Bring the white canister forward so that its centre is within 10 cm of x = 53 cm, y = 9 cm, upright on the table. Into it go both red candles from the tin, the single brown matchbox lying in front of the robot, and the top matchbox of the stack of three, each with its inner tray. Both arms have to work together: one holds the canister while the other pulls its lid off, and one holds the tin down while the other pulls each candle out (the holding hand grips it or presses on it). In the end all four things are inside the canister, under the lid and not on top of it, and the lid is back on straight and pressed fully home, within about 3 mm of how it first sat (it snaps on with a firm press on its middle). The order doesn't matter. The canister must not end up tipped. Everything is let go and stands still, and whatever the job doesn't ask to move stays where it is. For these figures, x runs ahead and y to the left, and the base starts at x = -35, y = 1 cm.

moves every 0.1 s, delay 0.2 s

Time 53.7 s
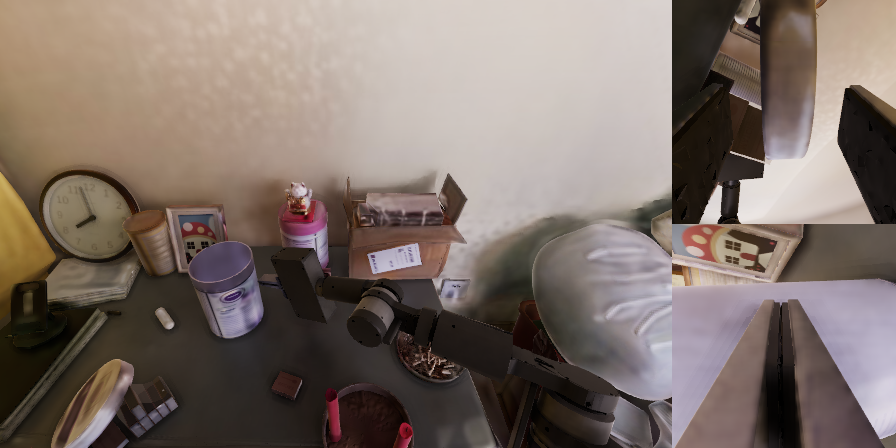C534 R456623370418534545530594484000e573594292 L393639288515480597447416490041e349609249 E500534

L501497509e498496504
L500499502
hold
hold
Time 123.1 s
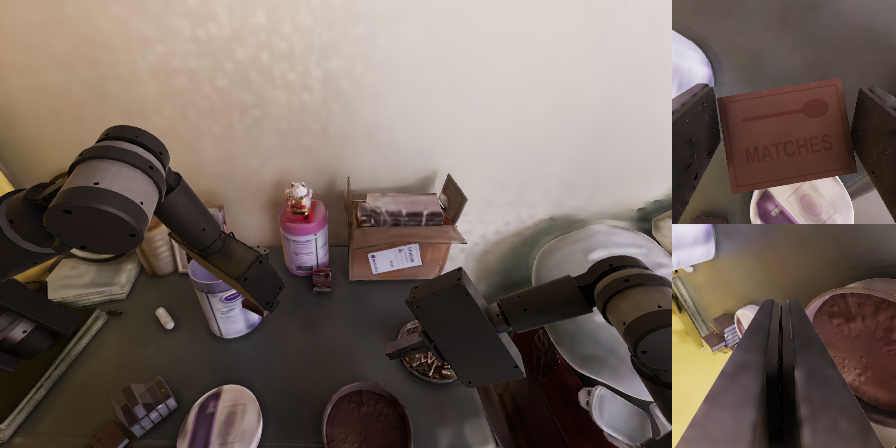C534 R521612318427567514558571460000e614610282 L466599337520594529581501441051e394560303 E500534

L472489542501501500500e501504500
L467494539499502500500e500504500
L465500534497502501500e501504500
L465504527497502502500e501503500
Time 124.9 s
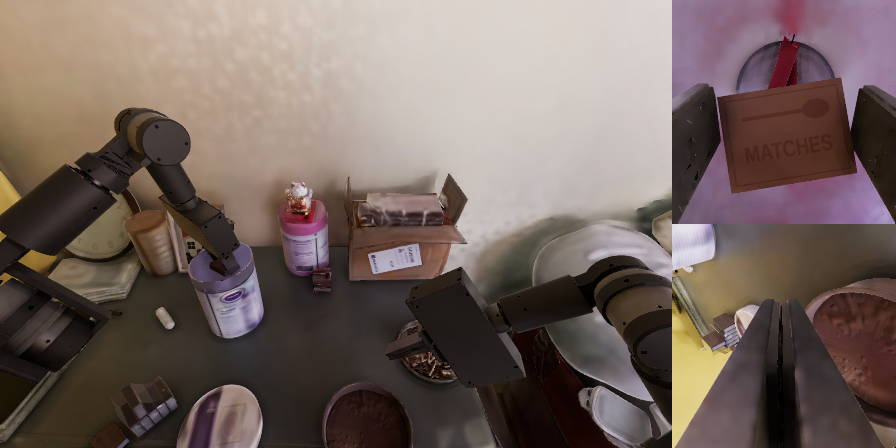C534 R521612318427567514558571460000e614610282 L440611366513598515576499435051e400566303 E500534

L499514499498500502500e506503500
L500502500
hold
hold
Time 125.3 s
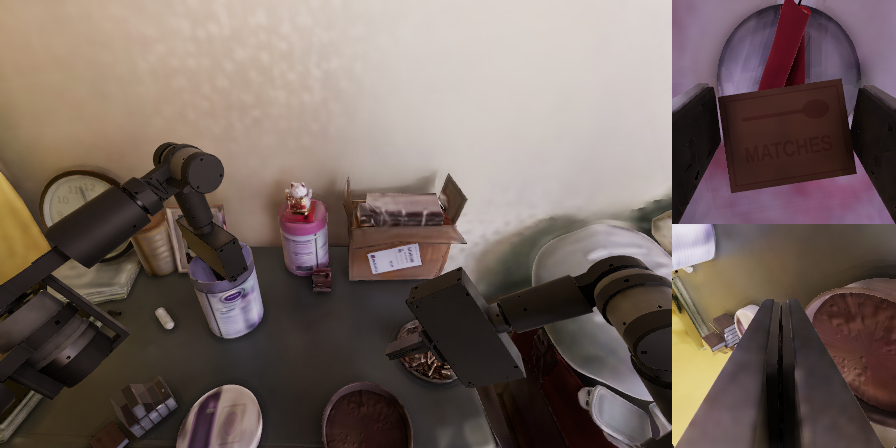C534 R521612318427567514558571460000e614610282 L439624366507599507576499435051e406569303 E500534

hold
L500500500500500500514
L500500500500500500508
hold
hold
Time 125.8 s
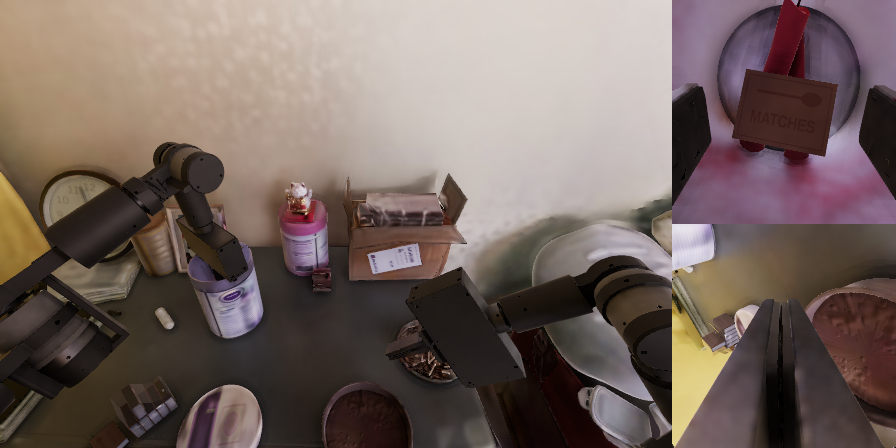C534 R521612318427567514558571460000e614610282 L439624366507599507576499435060e406569303 E500534

hold
hold
hold
hold
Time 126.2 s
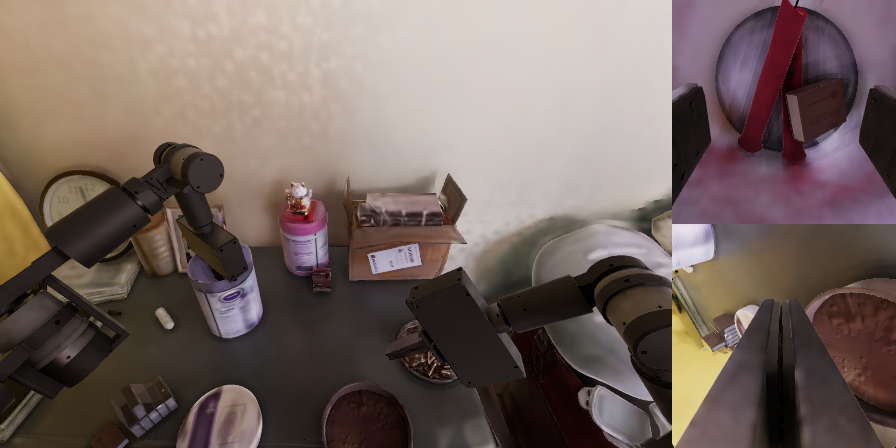C534 R521612318427567514558571460000e614610282 L439624366507599507576499435059e406569303 E500534

hold
L500498500
L500495500
L500496500
hold
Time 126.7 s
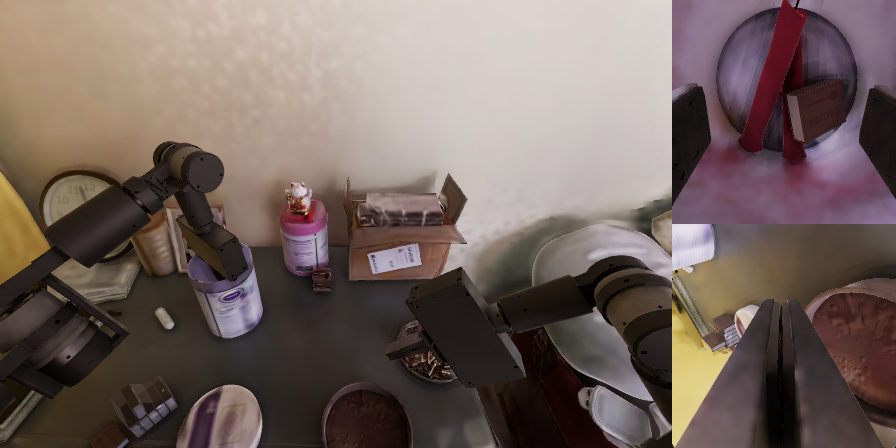C534 R521612318427567514558571460000e614610282 L439623366507599508576500435059e406569303 E500534

hold
hold
L501496500501500499500e497500500
L502483502503500496500e489499500
L503468503507500493500e480497500
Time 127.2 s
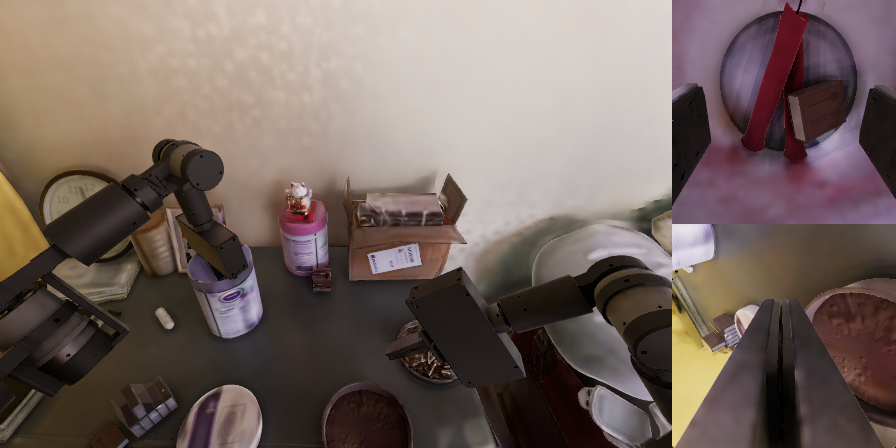C534 R521612318427567514558571460000e614610282 L439622366507599508576500435059e405568303 E500534

L502458502510500492500e473498499
L498455500510500492500e472497498
L496460499509500493500e476497498
L496474499506500495500e484499498
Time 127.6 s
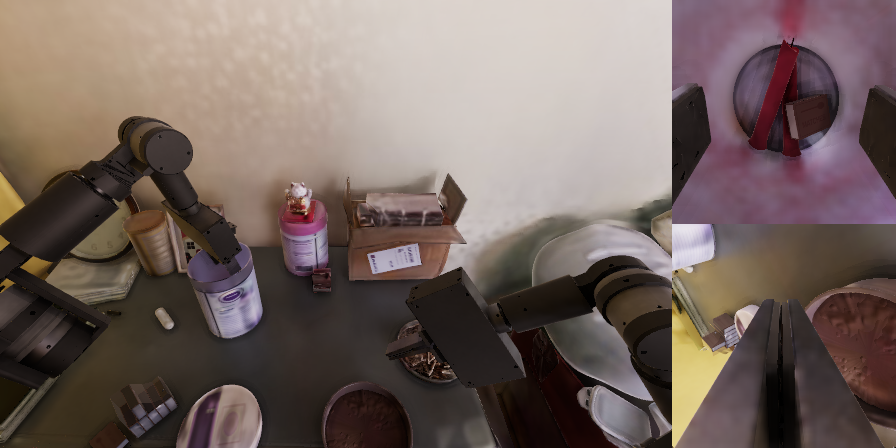C534 R521612318427567514558571460000e614610282 L440608367516597519576500435059e397567303 E500534

L498490499502500498500e494500499
L499498500
hold
hold
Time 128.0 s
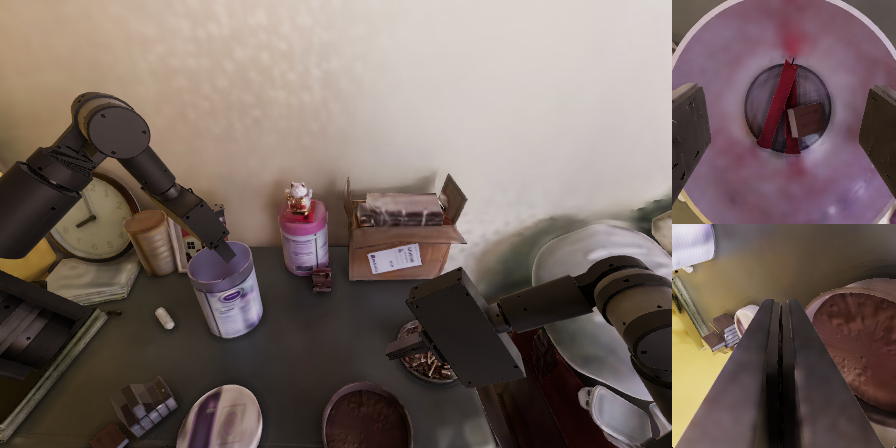C534 R521612318427567514558571460000e614610282 L439599367522594526576500435059e392566303 E500534

hold
L508497500503500502500e504500501
L530488500510499505500e515498502
L558478496518500507500e529495503
L580470487524503506500e538493502
L587469475526506502500e539494500
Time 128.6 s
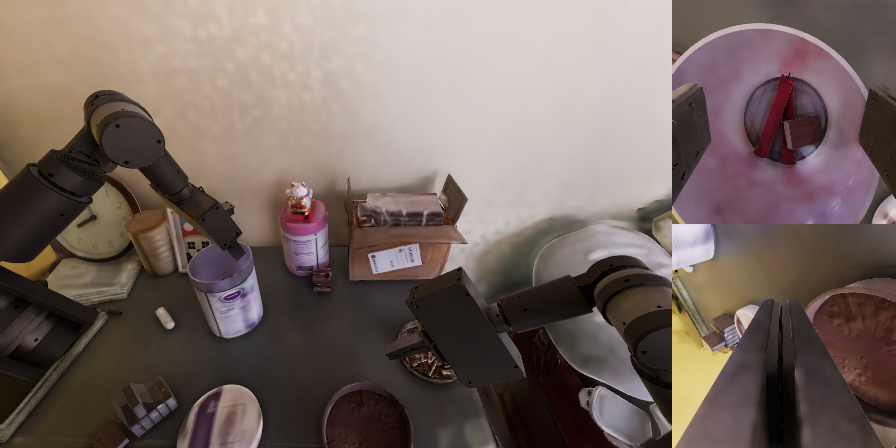C534 R521612318427567514558571460000e614610282 L448596366517592535577510437059e396566303 E500534

L578474469522507498500e533495498
L551483475514506498500e522497498
L520493489505503499500e509498499
L503499498
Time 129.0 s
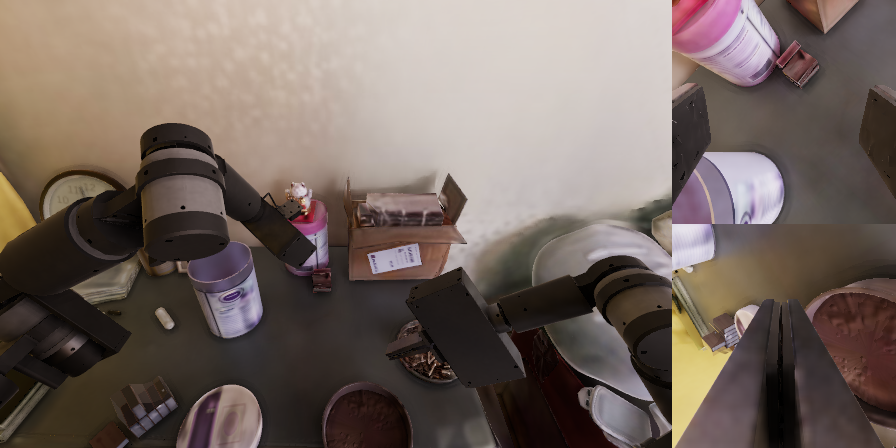C534 R521612318427567514558571460000e614610282 L481584356519576562572532438059e410563303 E500534

hold
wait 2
L501503504500498499500e501501500
L504512513500494496500e501506500
L506524525500489492500e501512499
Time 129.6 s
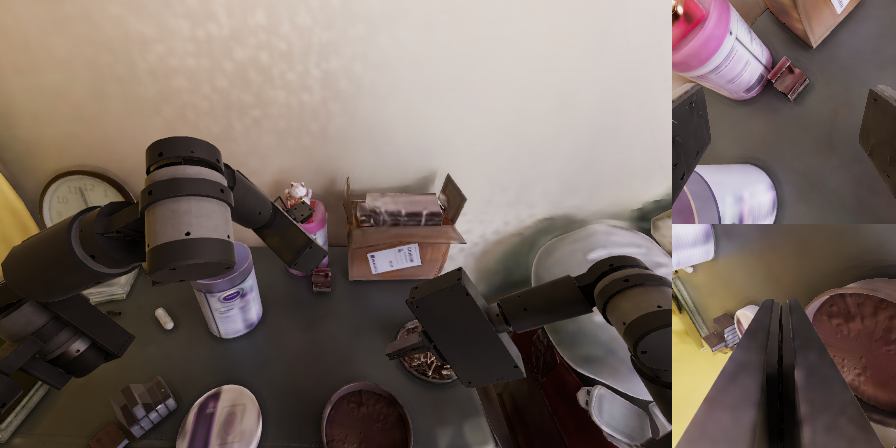C534 R521612318427567514558571460000e614610282 L484583355520574564572533438059e412564303 E500534

L507537534500485489500e501518498
L506546540501483487500e502522497
L504552541502483487500e502525496
L502556540503485488500e503525495
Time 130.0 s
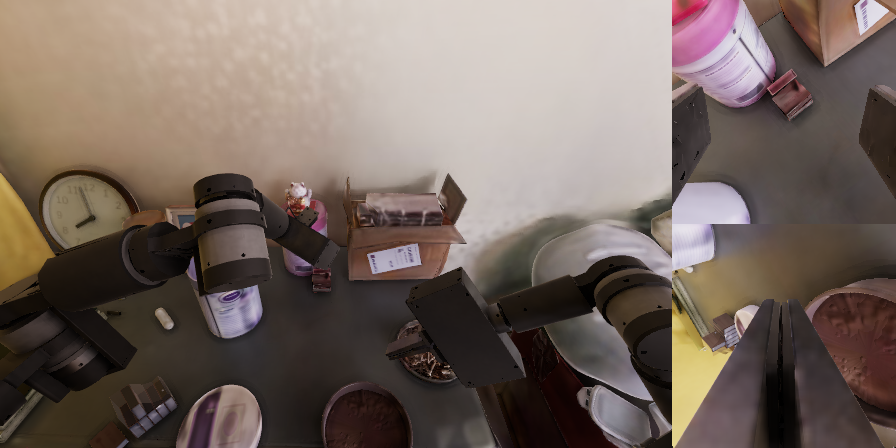C534 R521612318427567514558571460000e614610282 L486595367518571568586522453059e413569302 E500534

L501556535504487489500e503525494
L500553527503490491500e503523494
L501547519503494493500e502520494
L500536513502496494500e501516495
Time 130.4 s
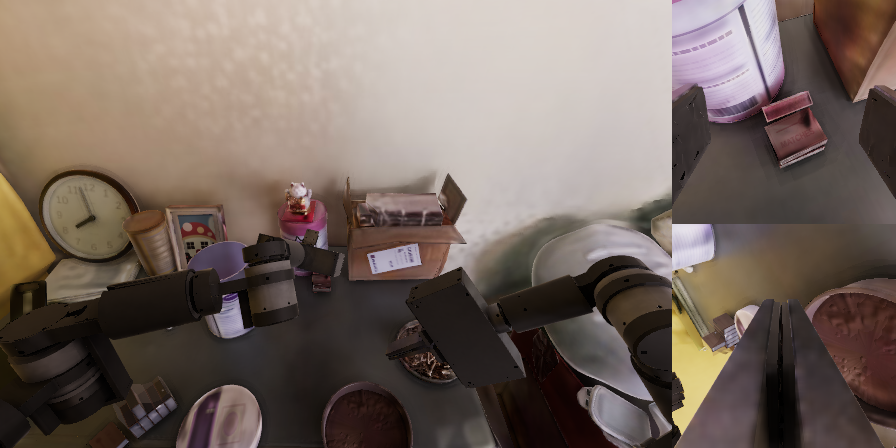C534 R521612318427567514558571460000e614610282 L487617383515565575596507475059e414579300 E500534

L500523506501498497500e501510497
L500509502e501503499
hold
hold
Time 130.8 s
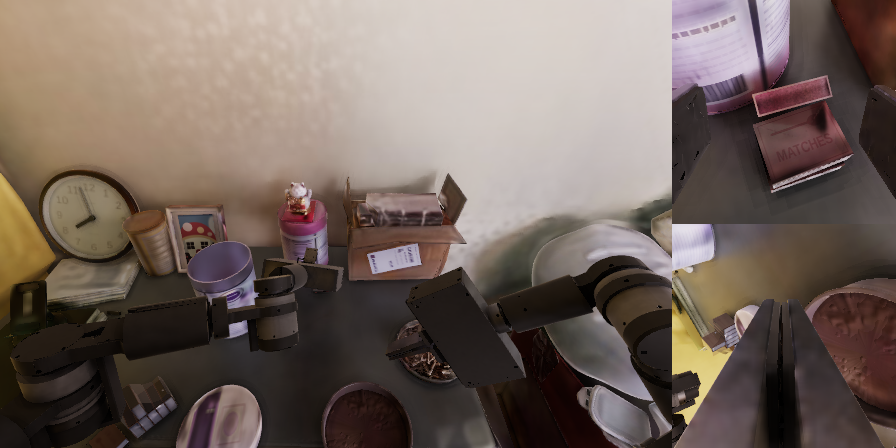C534 R521612318427567514558571460000e614610282 L487631387515562577598500480059e414585299 E500534

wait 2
L501502500501499500500e503499500
L502508502502496500500e511498499
L503514506505492500500e520497497
L505512508508491500500e526496495
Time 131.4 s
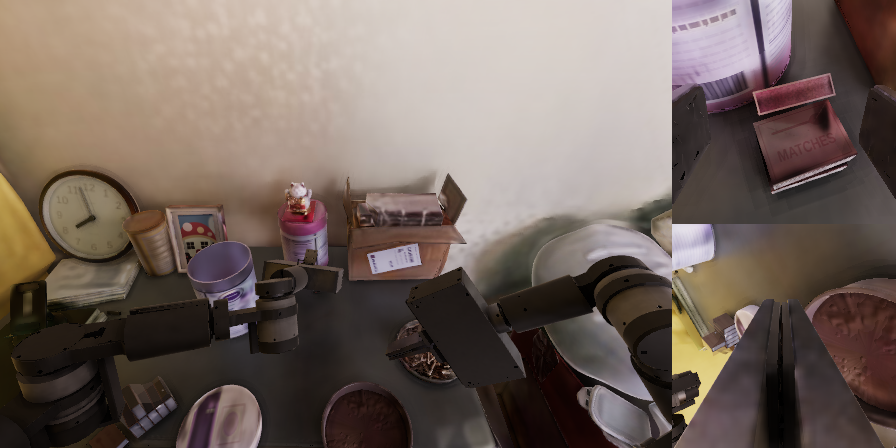C534 R521612318427567514558571460000e614610282 L487632388514561578598500482059e416585298 E500534

L506506509510493500500e525497495
L505500509510495499500e521497495
L504498506507497499500e514498496
L502498503503499500500e507499498
